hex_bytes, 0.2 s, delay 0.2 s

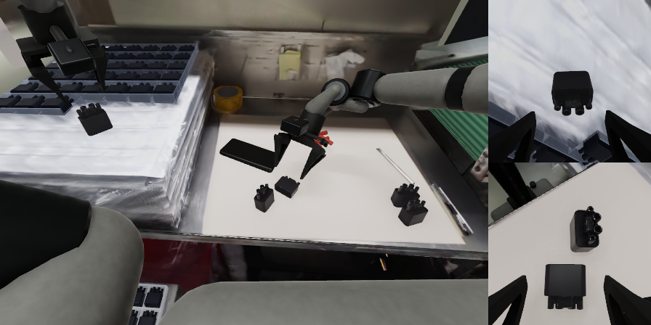R 106 409 387, -38 76 -54, -80 3 61, 66. L -295 221 403, -3 100 0, -76 -3 -65, 62. Base. Camera 486, 0 71 70, 100 0 0

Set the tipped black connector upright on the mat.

7907C28377ED8B981E3918008008008008008004EE800800800
